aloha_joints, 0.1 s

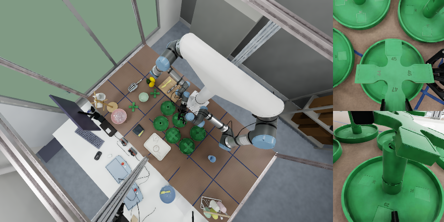R joints -4 -69 93 -42 45 51, 264 -50 20, 65 37 -67, 49 -87 0, 0. L joints -20 -135 -106 -76 -103 -16, 311 18 155, 2 -3 -100, -87 -49 0, 33. Camera 554 -51 1503, -13 -12 -98, -67 74 0
[-0.348, -2.354, -1.857, -1.319, -1.795, -0.278, 0.37, -0.068, -1.200, 1.620, -0.737, 0.785, 0.892, 0.00]

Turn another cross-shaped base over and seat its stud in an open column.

[-0.316, -2.221, -1.909, -1.549, -1.725, -0.325, 0.00, -0.068, -1.201, 1.619, -0.739, 0.786, 0.892, 0.00]
